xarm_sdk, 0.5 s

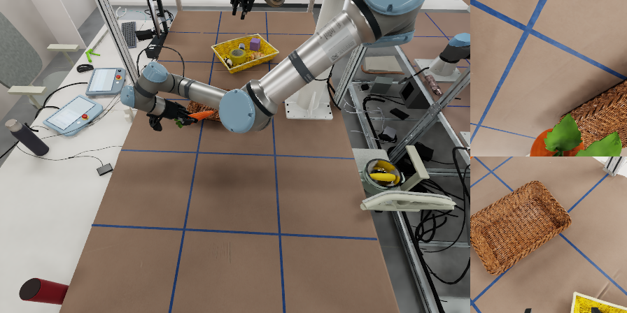R 410 -195 409, 24 24 -94, 70 -71 0, 62. L 601 340 201, -63 -34 -70, 48 -88 -1, 35. Camera 374 1117 1003, 3 -58 -82, -100 -4 -1
right.set_servo_cartesian([410.0, -195.2, 409.5, -180.0, -20.1, 44.4])
right.set_gripper_position(595)
left.set_servo_cartesian([600.8, 340.0, 201.3, -179.3, 45.6, 29.3])
left.set_gripper_position(339)

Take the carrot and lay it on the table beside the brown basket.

right.set_servo_cartesian([410.1, -195.0, 409.6, -180.0, -20.2, 44.5])
right.set_gripper_position(591)
left.set_servo_cartesian([606.5, 334.7, 59.6, -178.8, 45.3, 29.1])
left.set_gripper_position(0)
